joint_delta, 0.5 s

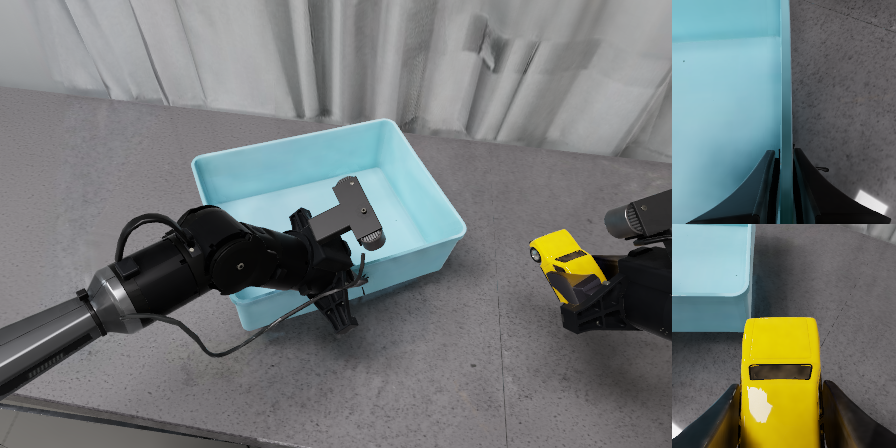R joints -12 66 -69 39 63 -50, 311 -235 213, 65 38 -65, 51 -86 0, 44. L joints -38 88 -77 -11 42 27, 322 0 125, 41 -49 -76, -85 -52 -13, 3. Camera 3 -29 636, 62 11 -78, 17 -99 0

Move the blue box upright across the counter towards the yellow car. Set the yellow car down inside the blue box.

R429530463466461578489 L544507545247527826497
